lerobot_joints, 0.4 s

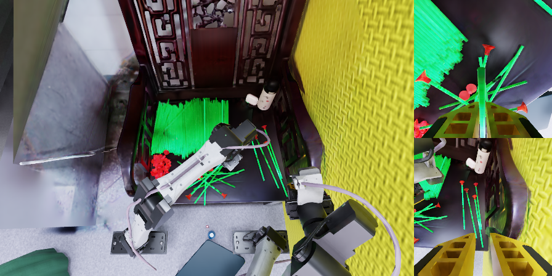R joints -43 43 77 -80 -27 -43, 163 -280 326, 77 -9 -64, 9 -97 24, 14. L joints -50 124 118 -78 -2 -4, 292 -102 128, 9 -5 -99, -71 -70 -3, 4. Camera 75 -45 906, 36 1 -93, -1 -100 -2
{"right_j1.pos": -43.3, "right_j2.pos": 42.9, "right_j3.pos": 77.0, "right_j4.pos": -79.7, "right_j5.pos": -27.0, "right_j6.pos": -43.3, "right_grip.pos": 15, "left_j1.pos": -49.6, "left_j2.pos": 124.4, "left_j3.pos": 118.0, "left_j4.pos": -78.3, "left_j5.pos": -1.8, "left_j6.pos": -3.6, "left_grip.pos": 4}

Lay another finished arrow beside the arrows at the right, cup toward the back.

{"right_j1.pos": -43.3, "right_j2.pos": 42.9, "right_j3.pos": 77.0, "right_j4.pos": -79.7, "right_j5.pos": -27.0, "right_j6.pos": -43.3, "right_grip.pos": 14, "left_j1.pos": -53.9, "left_j2.pos": 126.9, "left_j3.pos": 121.4, "left_j4.pos": -77.3, "left_j5.pos": -1.2, "left_j6.pos": 15.2, "left_grip.pos": 0}
